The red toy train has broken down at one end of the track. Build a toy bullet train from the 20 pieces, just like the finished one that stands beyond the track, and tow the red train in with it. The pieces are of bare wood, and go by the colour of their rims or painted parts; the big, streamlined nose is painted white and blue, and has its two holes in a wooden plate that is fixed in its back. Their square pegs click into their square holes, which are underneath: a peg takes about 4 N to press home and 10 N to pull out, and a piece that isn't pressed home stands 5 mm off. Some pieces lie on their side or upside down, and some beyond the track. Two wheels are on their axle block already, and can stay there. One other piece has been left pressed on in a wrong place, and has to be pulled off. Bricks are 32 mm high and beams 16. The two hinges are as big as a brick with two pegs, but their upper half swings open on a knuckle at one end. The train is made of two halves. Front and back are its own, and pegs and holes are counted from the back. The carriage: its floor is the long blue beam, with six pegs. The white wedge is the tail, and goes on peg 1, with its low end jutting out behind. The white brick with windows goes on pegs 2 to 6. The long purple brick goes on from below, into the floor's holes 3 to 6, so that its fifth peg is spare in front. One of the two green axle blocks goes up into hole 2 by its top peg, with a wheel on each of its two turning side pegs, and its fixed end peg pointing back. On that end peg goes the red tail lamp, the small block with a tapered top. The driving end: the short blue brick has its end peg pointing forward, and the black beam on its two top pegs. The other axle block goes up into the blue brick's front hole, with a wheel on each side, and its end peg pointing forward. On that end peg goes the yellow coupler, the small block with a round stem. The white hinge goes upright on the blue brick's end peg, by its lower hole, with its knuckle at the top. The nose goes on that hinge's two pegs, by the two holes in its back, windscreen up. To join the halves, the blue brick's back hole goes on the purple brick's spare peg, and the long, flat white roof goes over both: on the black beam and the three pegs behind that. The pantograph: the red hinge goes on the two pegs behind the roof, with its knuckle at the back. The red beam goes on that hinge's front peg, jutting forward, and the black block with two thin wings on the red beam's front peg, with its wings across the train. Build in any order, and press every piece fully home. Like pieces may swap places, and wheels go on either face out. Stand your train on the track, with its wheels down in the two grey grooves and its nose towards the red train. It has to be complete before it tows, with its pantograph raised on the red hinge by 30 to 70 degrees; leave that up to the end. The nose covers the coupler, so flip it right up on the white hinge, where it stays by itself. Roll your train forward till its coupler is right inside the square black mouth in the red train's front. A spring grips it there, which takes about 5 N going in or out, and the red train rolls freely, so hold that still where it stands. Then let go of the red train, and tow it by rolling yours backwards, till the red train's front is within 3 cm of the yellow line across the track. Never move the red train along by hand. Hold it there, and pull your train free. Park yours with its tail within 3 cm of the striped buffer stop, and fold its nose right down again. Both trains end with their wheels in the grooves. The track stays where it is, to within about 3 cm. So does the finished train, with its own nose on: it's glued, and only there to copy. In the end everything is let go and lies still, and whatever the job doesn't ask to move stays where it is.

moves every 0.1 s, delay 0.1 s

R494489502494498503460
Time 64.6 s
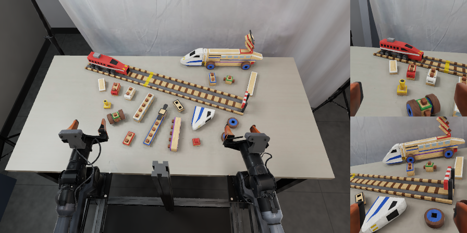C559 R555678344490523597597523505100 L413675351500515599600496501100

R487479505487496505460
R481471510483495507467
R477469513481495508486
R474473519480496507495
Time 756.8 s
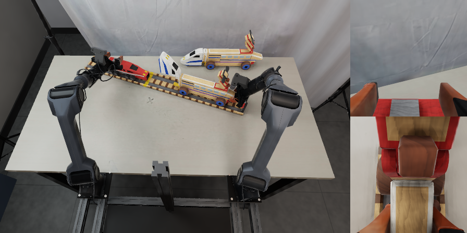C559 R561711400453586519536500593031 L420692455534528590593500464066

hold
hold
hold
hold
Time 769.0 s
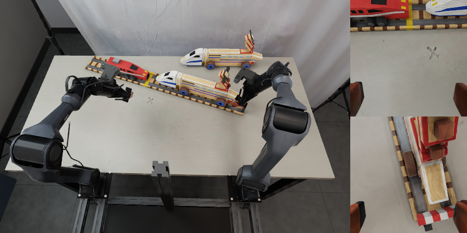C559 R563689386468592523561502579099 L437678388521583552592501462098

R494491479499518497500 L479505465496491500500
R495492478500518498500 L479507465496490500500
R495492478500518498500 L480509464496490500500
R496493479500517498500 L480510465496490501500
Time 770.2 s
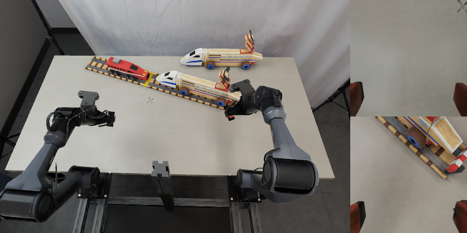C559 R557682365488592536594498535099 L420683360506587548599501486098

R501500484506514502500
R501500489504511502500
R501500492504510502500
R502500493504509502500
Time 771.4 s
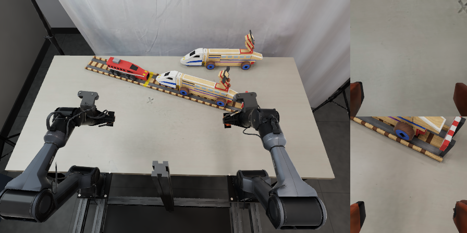C559 R557682355496587548600500508099 L420683360505587548599501487098

hold
hold
hold
hold
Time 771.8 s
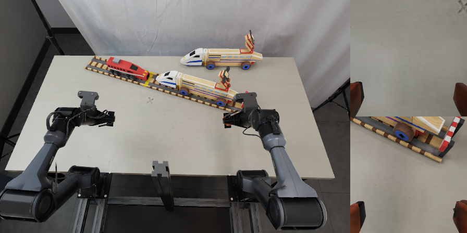C559 R557682355496587549600500508099 L420683361505587548599501487098

hold
hold
hold
hold
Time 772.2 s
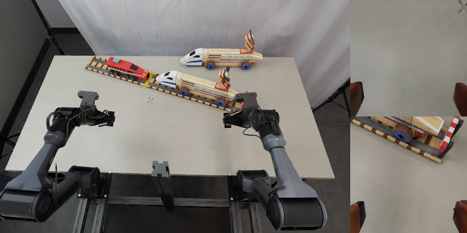C559 R557682355496587550600500508099 L420683360505587548599501487098

hold
hold
hold
hold
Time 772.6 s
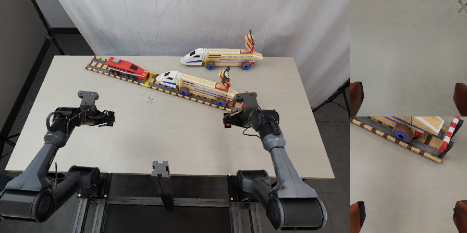C559 R557682355496587550600500508099 L420683360505587548599501487098

done
